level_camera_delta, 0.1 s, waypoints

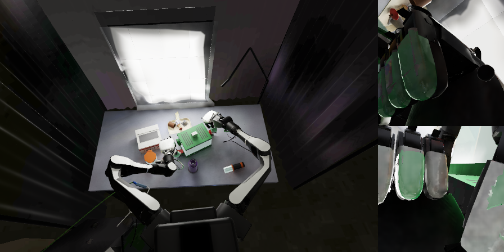R 120 1199 681, -41 82 -41, 47 -19 -86, 33, tips 47 101 70, 48 43 73, 23 73 8, 36 71 -7, 49 71 -22. L -112 1200 537, 60 71 37, -41 -12 90, 35, tips 27 -104 77, 27 -41 80, 18 -73 13, 35 -70 1, 50 -70 -13. Camera 1280, -2 86 51, 100 2 0

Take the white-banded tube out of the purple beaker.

R503489496504496498506t500500500i500501500l500500500 L491485505499498500509t500499500i500501500m500500500
